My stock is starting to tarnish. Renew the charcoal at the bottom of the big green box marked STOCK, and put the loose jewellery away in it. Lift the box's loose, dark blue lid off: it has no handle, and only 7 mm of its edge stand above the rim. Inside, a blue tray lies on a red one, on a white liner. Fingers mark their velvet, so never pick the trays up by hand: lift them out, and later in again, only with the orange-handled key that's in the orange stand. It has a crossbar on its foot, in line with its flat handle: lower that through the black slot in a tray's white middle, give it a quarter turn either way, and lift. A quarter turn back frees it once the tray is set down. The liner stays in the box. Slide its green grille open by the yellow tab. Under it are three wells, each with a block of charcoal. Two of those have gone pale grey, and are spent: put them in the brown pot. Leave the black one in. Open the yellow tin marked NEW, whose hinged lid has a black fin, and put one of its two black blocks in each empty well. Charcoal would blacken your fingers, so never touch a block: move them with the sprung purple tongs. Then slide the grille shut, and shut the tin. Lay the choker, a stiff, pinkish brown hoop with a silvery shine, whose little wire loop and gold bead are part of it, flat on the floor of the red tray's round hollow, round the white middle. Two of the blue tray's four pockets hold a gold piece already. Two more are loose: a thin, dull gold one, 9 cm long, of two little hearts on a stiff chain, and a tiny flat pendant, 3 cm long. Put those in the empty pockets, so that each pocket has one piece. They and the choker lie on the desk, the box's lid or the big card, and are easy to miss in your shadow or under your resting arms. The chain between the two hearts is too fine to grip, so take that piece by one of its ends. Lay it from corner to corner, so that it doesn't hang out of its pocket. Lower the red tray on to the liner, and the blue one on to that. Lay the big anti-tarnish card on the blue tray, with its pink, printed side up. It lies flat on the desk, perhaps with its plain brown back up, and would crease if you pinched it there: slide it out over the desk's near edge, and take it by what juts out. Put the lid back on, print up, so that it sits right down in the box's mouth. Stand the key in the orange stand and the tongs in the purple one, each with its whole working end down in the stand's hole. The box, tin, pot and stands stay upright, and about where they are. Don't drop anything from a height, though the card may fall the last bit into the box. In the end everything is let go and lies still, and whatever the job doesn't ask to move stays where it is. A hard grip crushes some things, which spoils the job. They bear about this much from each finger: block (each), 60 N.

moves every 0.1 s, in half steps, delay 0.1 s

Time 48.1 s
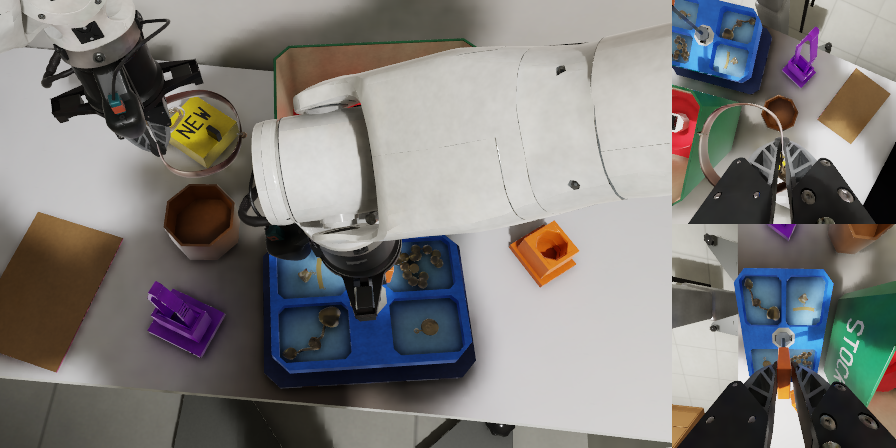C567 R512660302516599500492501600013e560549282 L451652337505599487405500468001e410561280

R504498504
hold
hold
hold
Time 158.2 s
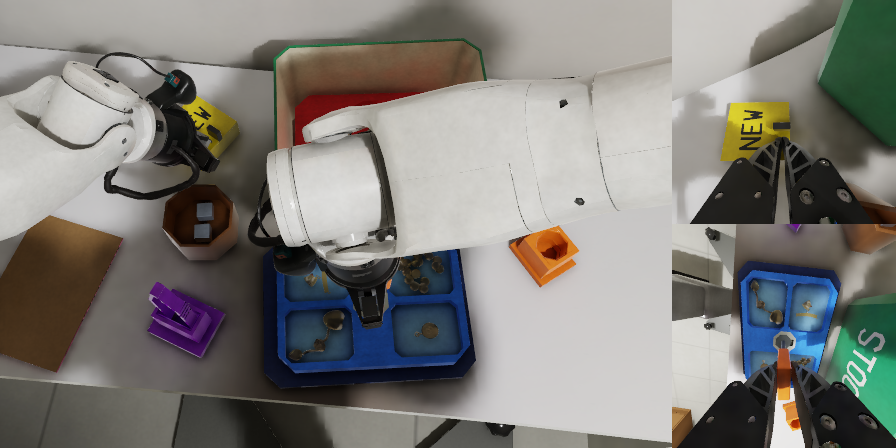C567 R512669303514599501488501599013e566562288 L454690362530586541581500441000e397607273

R511500507
R506500504
R504500502
R504500502
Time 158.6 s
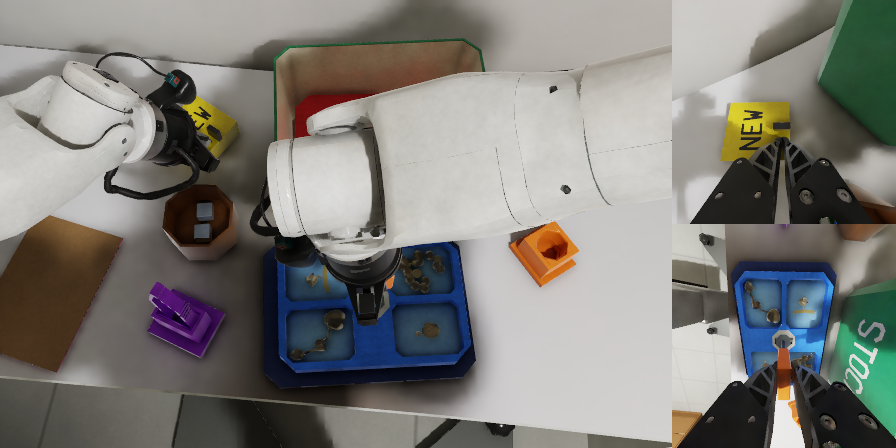C567 R513669303515599500493501600013e563559287 L454690362530586541581500441000e397607272

R504500502
R504500502
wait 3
R502500502500500504490 L500478498
R504498502501502508490 L498454496
R502482502e497466482 L483452485498520506500
R498466498e480448475 L466462472497540514500
R498450502 L445482462495546518500
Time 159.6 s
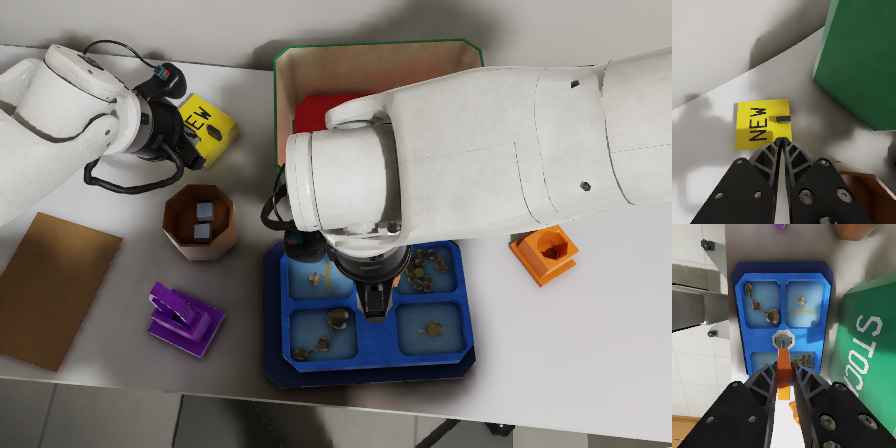C567 R514667303512599500495500600013e565555285 L450685359529589536574503433000e395603271

R498444500 L445488460493548518500
R494420498e495436454 L441492460493548520500
R494396498e492422438 L439490462495546518500
R496386504 L439492460493546518500
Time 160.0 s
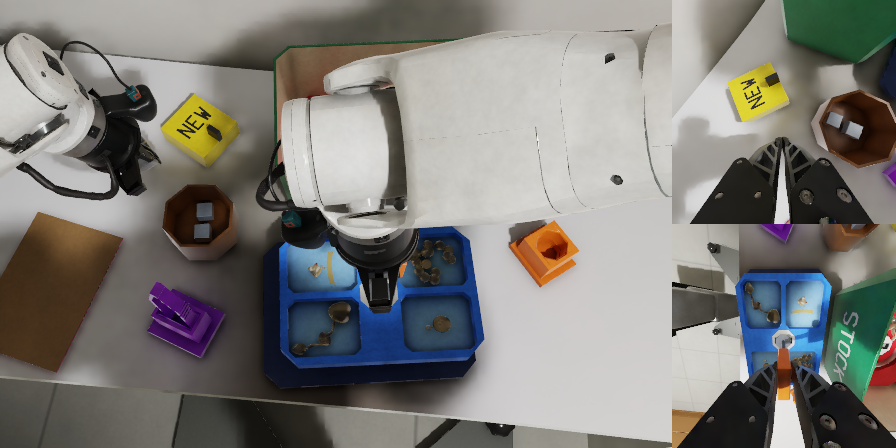C567 R515654303513599499495502600013e564544277 L437684349525595521545508411000e392597267

R496388506 L439492460493548520500
R496396530 L441490460495548520500
R498404554e475460454 L441492458493548518500
R499436582e463482484 L445492458493548518500
